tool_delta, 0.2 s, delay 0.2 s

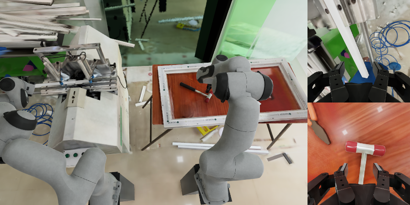R 385 1138 751, 0 100 0, -42 0 -91, 50. L -897 1007 694, -38 78 49, -25 42 -87, 55. Camera 1231, -2 87 49, 100 2 0

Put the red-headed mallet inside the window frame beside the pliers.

R476504501500500506499 L505502484500502512500
